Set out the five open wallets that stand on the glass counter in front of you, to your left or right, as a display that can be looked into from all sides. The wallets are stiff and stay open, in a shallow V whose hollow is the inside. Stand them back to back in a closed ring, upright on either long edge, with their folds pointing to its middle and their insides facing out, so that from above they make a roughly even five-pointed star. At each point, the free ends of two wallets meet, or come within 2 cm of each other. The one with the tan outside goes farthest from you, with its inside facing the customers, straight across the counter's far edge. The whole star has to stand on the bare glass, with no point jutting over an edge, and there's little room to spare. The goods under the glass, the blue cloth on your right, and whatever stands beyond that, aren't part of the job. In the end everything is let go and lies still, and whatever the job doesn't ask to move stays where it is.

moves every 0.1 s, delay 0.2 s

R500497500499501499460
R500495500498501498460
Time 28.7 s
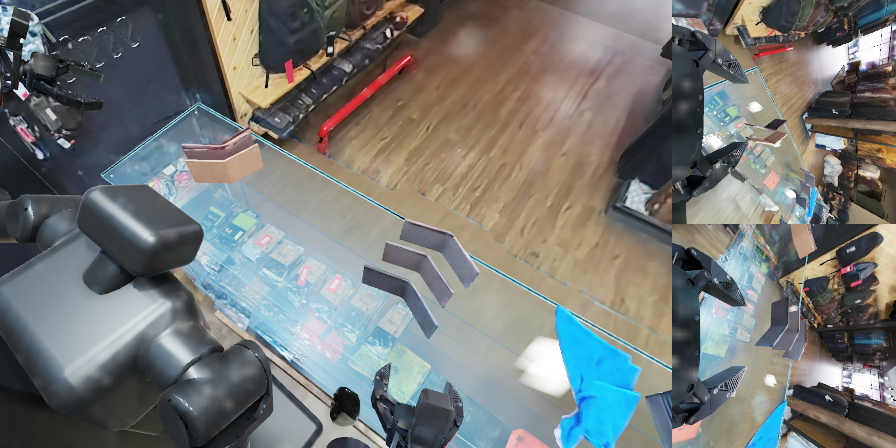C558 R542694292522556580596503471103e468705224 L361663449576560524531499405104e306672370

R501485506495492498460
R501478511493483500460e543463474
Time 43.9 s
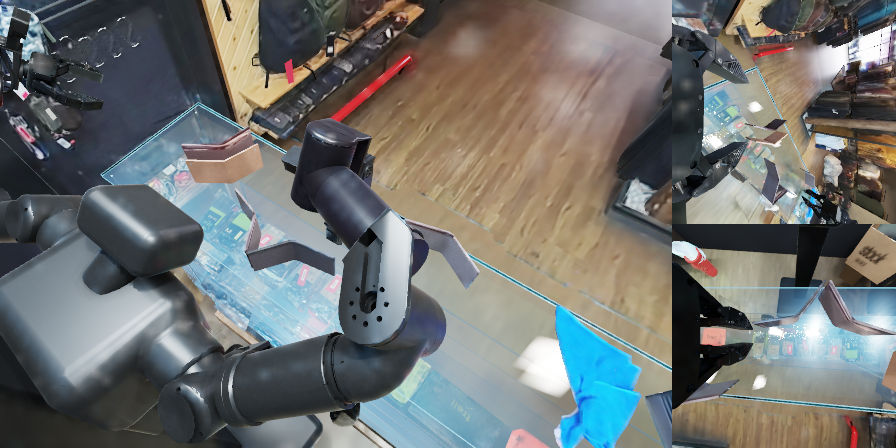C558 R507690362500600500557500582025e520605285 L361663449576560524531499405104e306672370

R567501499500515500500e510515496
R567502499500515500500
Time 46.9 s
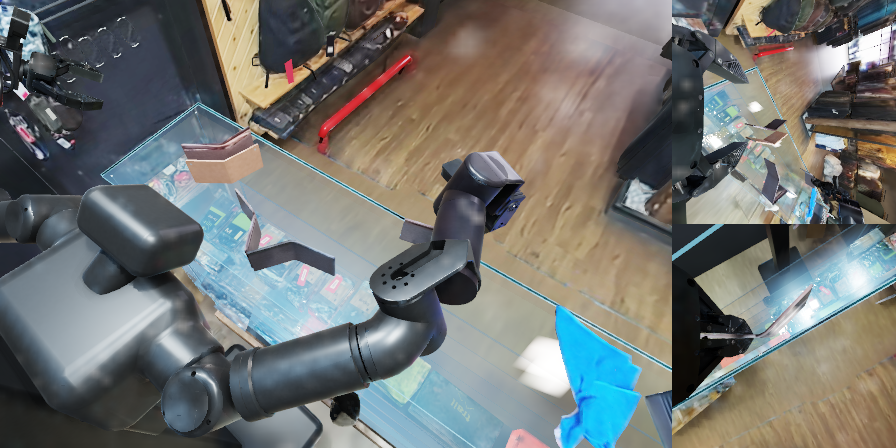C558 R576708362500600500591500542005e528627295 L361663449576560524531499405104e306672370

R483477514501481500496
R471484523500470500496
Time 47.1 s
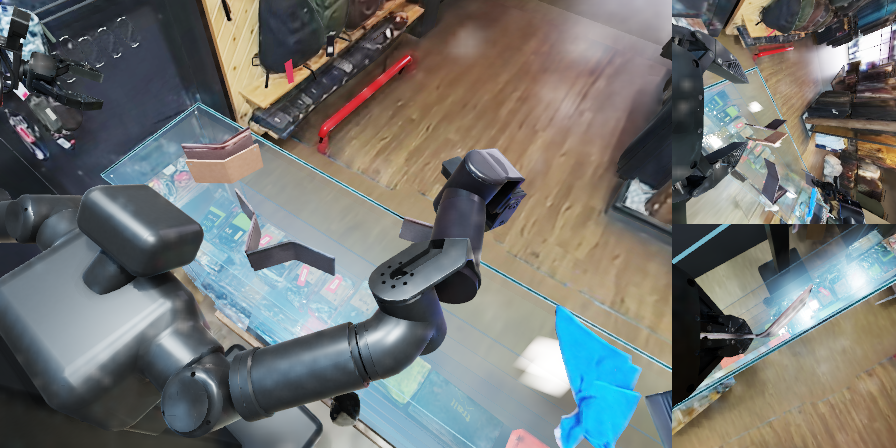C558 R575706362500600500590500544005e527626295 L361663449576560524531499405104e306672370

R465493529500462500496
R459499532500459500496
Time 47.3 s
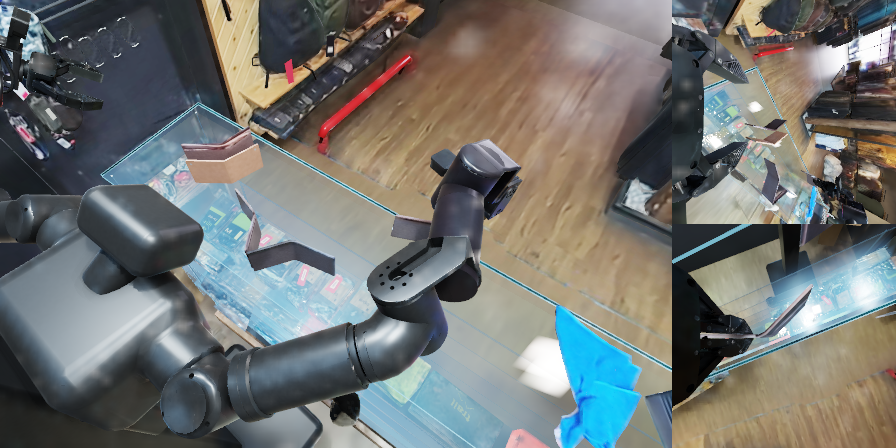C558 R571702366500600500581500559005e527624295 L361663449576560524531499405104e306672370

R459500533500460500496
R456501529500459501496
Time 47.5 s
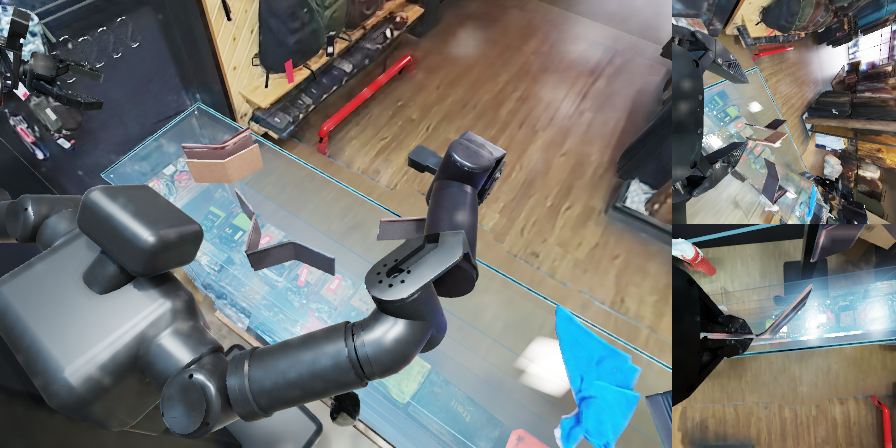C558 R563701372500600500561500580005e526624296 L361663449576560524531499405104e306672370

R456500525500459501496
R455500519500460500496
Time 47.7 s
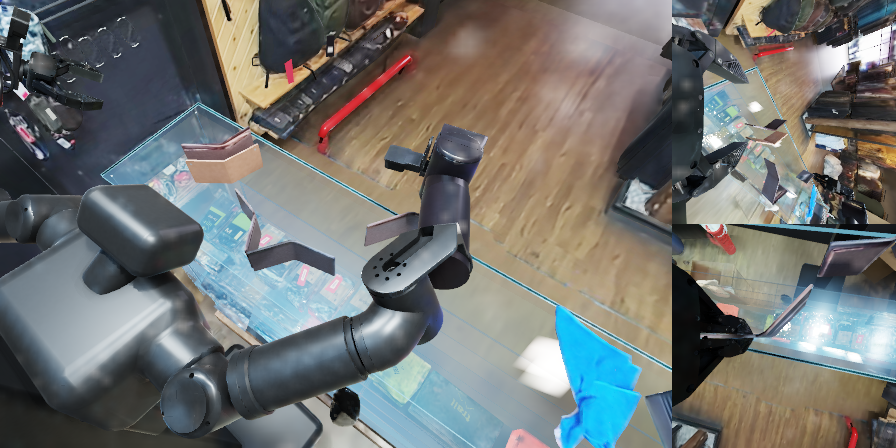C558 R554701378500600500534500594005e525624299 L361663449576560524531499405104e306672370

R451500516500460500496
R449500512500459501496e496507514
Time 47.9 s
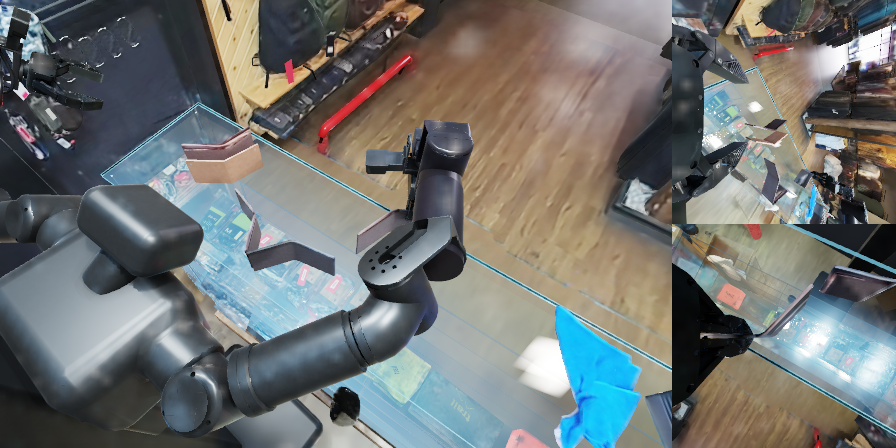C558 R545701383500600499504501600005e524625302 L361663449576560524531499405104e306672370

R448501510501459501496e494508516
R450504509501462501496
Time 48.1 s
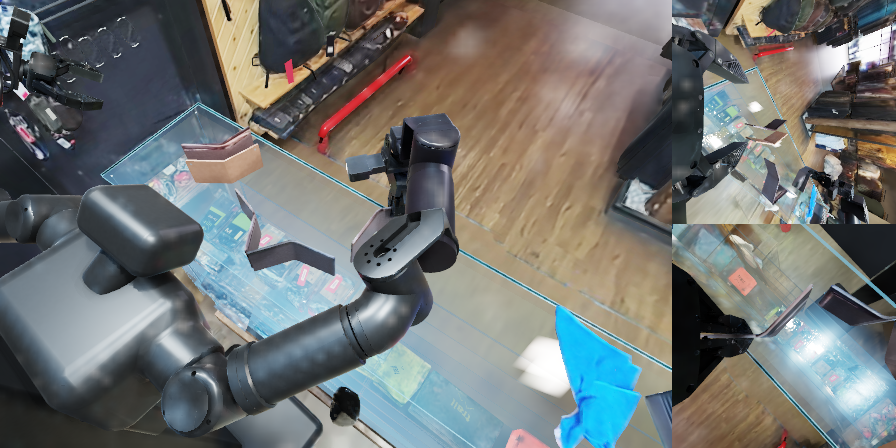C558 R535701385500600499474501597005e523626305 L361663449576560524531499405104e306672370

R453506509500464501496
R468506507500476501496
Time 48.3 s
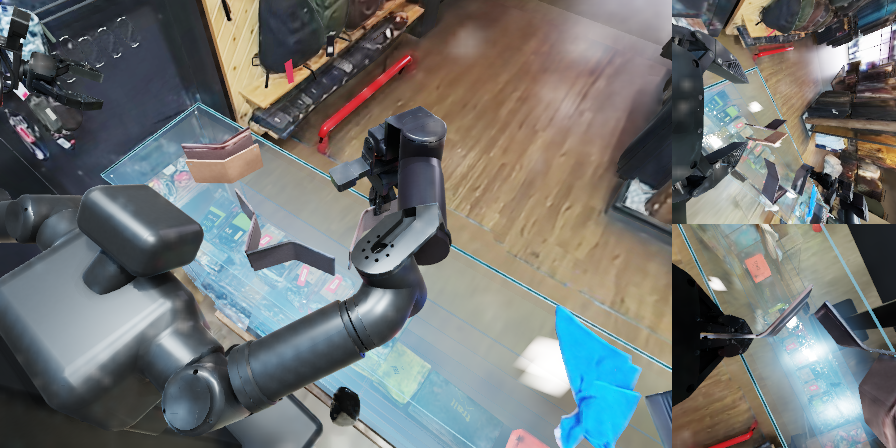C558 R525702387500600499447501585005e522627309 L361663449576560524531499405104e306672370

R482505505500488501496
R494502502500495500496
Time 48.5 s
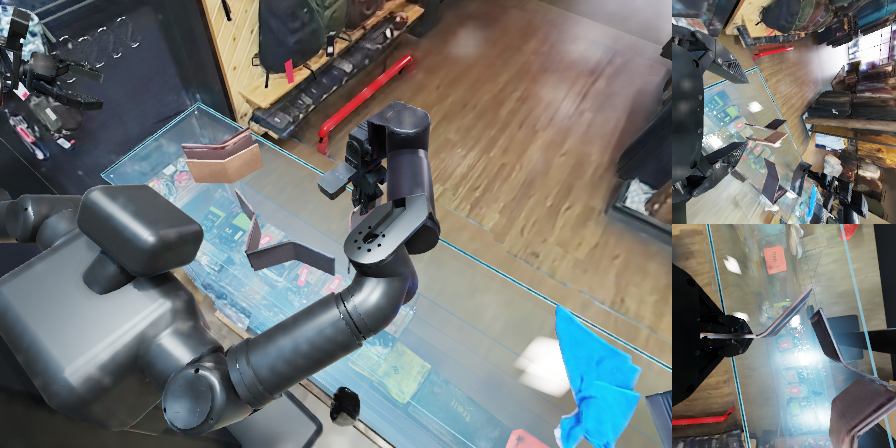C558 R517703388500600499429501570005e520628313 L361663449576560524531499405104e306672370

R497500502
hold
